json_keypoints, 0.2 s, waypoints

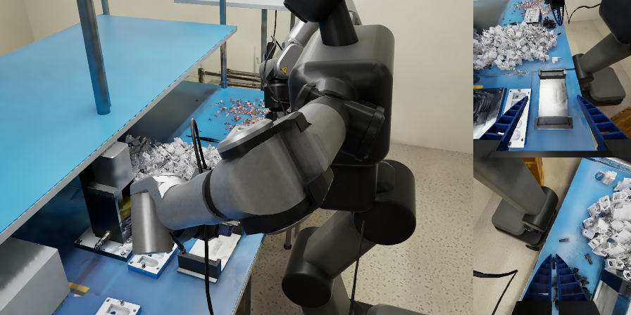R 158 -194 34, -19 43 -88, 92 39 0, 7. L 238 240 111, -5 -74 -67, -100 7 0, 102. Camera -49 917 755, 26 -81 -54, -95 -30 0
{"right": {"points": [180.0, -246.5, 139.4, 145.1, -199.7, 33.6, 170.3, -189.1, 33.5]}, "left": {"points": [244.1, 328.9, 191.3, 177.2, 244.1, 111.0, 298.6, 235.2, 111.6]}}

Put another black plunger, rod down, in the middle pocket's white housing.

{"right": {"points": [158.9, -312.8, 155.5, 134.2, -252.3, 54.3, 154.0, -249.9, 52.9]}, "left": {"points": [243.4, 329.0, 191.3, 176.2, 244.3, 111.1, 298.0, 235.1, 111.7]}}
